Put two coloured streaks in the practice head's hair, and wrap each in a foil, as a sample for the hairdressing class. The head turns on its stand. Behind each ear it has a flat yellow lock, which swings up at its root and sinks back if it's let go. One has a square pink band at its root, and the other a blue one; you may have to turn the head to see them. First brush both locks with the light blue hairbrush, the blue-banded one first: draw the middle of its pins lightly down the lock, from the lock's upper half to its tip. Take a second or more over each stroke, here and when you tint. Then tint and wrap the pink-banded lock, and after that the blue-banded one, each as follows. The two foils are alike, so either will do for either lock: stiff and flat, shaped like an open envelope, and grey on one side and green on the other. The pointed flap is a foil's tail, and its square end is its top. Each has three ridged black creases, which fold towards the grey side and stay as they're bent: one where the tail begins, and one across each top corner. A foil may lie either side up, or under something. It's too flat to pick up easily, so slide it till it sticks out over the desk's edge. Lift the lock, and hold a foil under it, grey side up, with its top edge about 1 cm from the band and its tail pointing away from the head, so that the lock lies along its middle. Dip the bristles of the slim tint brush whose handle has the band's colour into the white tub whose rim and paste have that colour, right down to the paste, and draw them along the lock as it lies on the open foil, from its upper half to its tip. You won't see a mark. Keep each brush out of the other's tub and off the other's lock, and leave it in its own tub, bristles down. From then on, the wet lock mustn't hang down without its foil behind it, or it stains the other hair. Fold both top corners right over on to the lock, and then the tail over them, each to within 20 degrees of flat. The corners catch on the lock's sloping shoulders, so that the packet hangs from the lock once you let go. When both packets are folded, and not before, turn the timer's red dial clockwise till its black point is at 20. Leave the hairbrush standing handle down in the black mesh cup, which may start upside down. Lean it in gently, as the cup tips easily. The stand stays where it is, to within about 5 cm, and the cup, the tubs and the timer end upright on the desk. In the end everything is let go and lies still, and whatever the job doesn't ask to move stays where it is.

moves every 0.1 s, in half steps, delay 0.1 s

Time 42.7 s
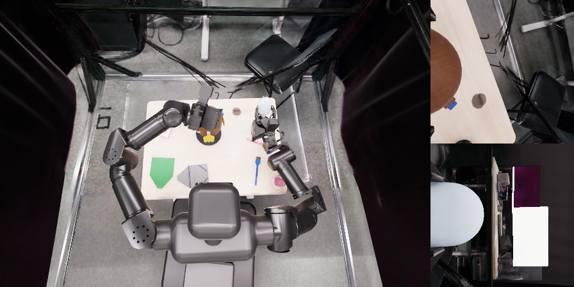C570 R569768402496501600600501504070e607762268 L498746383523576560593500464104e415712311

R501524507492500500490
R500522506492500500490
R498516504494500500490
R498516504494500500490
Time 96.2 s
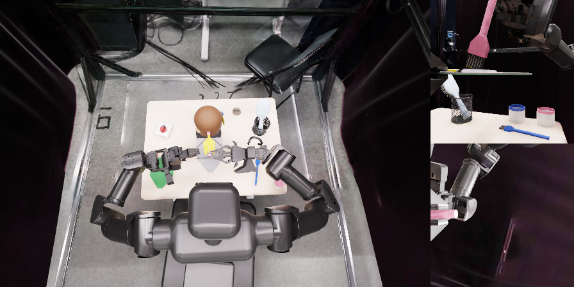C570 R498728320400500497497473596009e616752268 L486764335598500522500600499002e391759257

R499466496 L498498504
R500464500
R500478500
R500494500
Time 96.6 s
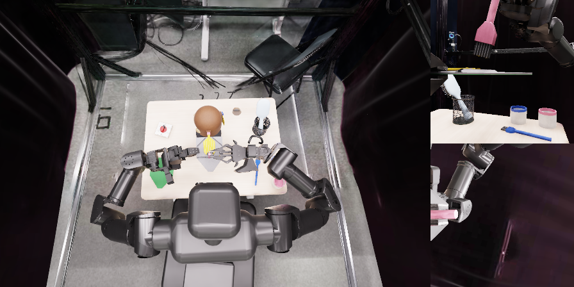C570 R498723319400500496496474597009e617750270 L485764336597500522500600499002e391759257

R500502500
R500506500
R500500500
R500500500
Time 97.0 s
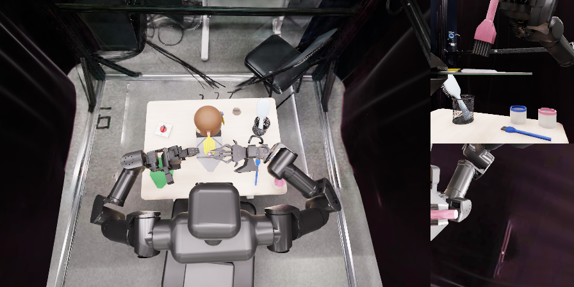C570 R498723319400500496496474596009e617750270 L485764336597500522500600499002e391759257

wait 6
R525498509517504503492
R550496516532508508492
R579510522542512513492
R596522523546514517492
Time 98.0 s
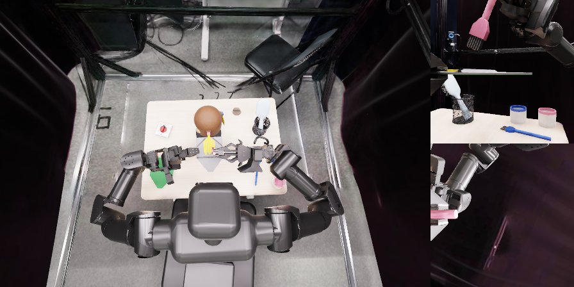C570 R505721320400495499501457590009e618750265 L485764336598500522500600499002e391759257

R607534520539518521492e486542415
R613538518532520525492e469556417
R614540511520522527492
R614544505511522526492
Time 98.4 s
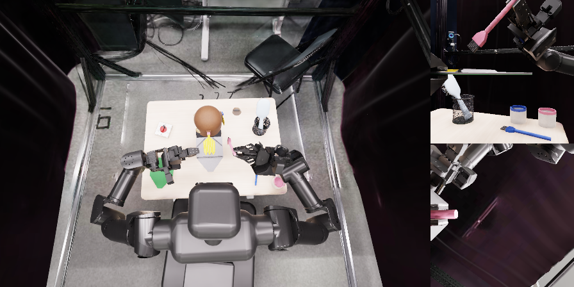C570 R529727322403476507522433571009e616757247 L485764336598500522500600499002e391759257

R612548493498522524492
R609550488489524524492
R605552478482526522492e472506406
R604554473477526522492e470500404
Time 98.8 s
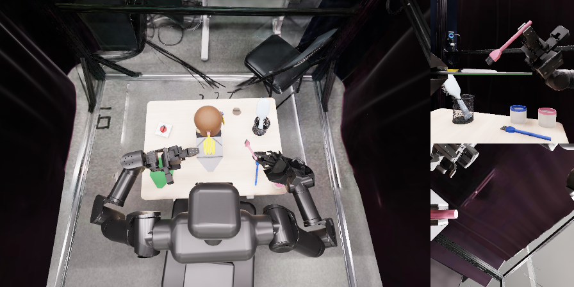C570 R548734320410462521541439568009e612760233 L485764336598500522500600499002e391759257

R603556469470528520492
R599558465464530517492
R595560458457532516492
R592562452452532513492
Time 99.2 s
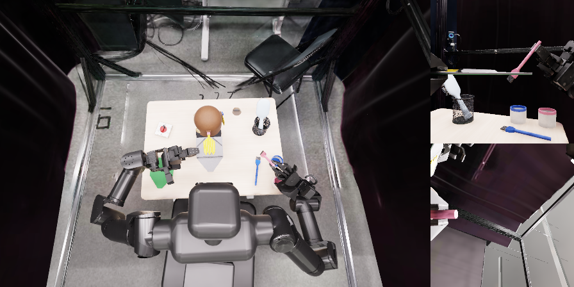C570 R569744314423457547563462568009e608755214 L485764336598500522500600499002e391759257

R584560449449532510492
R579556450449532507492e473414404
R568554450457526507492e470432427
R561552454466524507492
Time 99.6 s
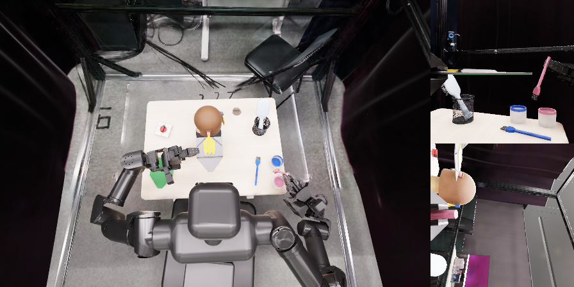C570 R588757304442475577581492559009e603741194 L485764336598500522500600499002e391759257

R542554463487514510492
R528556468504506510492
R519552479511504512492
R513546485514502512492
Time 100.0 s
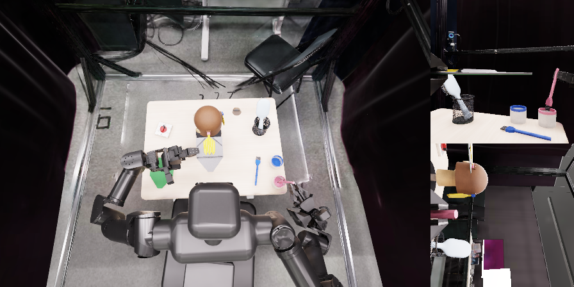C570 R594766297448474581584498554009e599740191 L485764336598500522500600499002e391759257

R510534490512502510492
R509526495510502507492
R507520496507500504492
R506518497507500504492
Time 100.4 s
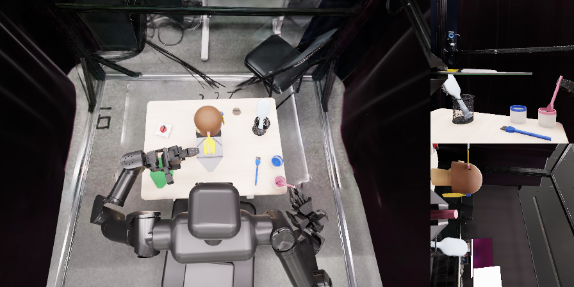C570 R596773295450465579584499554009e595749194 L485764336598500522500600499002e391759257

R504510499504502502534
R501504501501502501534
R500500500500500500526
R500500500500500500509
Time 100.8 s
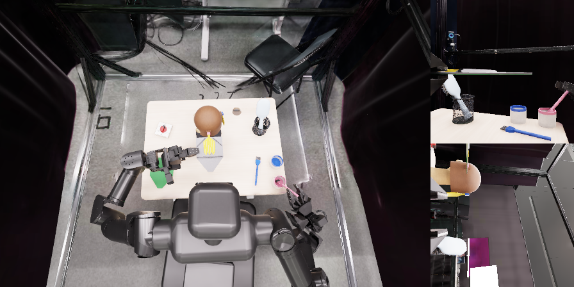C570 R597775294450463578585499553036e594752196 L485764336598500522500600499002e391759257

hold
hold
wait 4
R506482489
R513464479
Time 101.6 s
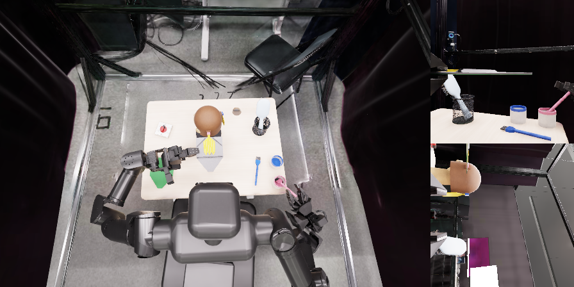C570 R597774294450462578585499553041e594751195 L485764336598500522500600499002e391759257

R515456475
R514456474
R508474485
R502492496e493494493
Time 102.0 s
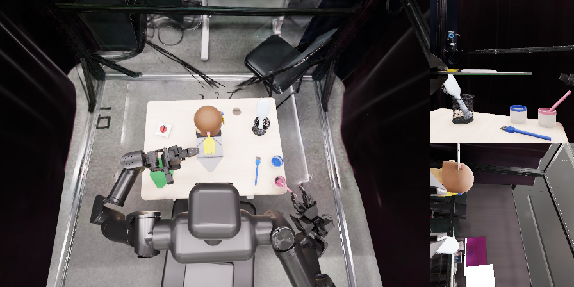C570 R600766289451462578585499553041e595745191 L485764336598500522500600499002e391759257

Re492502497
hold
hold
hold
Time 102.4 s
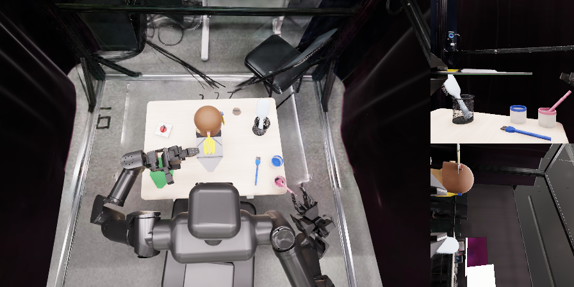C570 R600766289450463578585499553041e595743190 L485764336598500522500600499002e391759257

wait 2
R466488510492492477500
R433478522484484457500
R420472526485480449500
R414476529489478447500
R410476535496476446500e518466499
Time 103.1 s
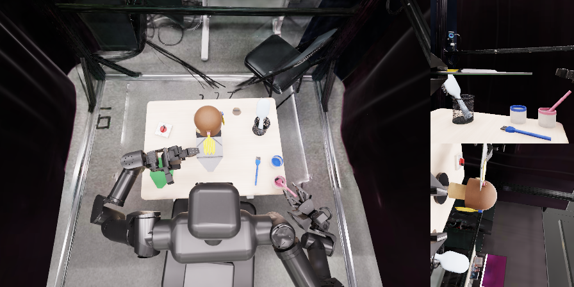C570 R586763294435488575575480563041e600735189 L485764336598500522500600499002e391759257

R407478544500474448500e521484508
R405480551510474452460
R402484556517474454460
R400490563523476457471
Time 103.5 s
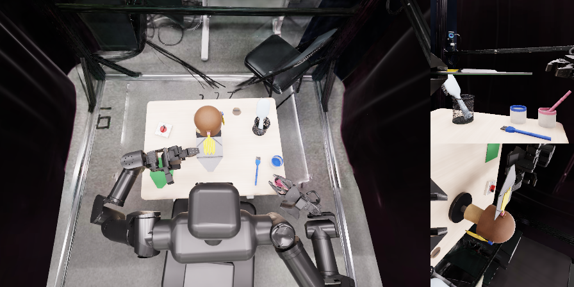C570 R564761305422517561547452574010e607734194 L485764336598500522500600499002e391759257

R400492566528476460491
R403498569535478464500
R404502571538480467500
R407510574541484470500
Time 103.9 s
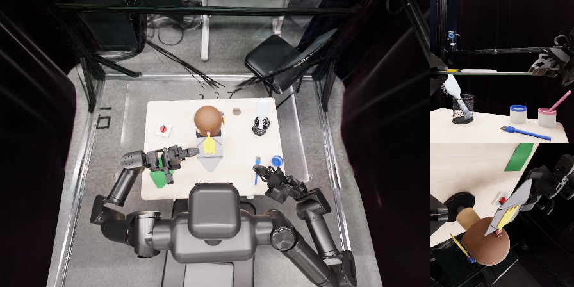C570 R548762318421527555522429566000e615741208 L485764336598500522500600499002e391759257

R407512574545486472500e525548617
R414516572545490474500e511548608
R421516571545494477500
R433518560537498481500
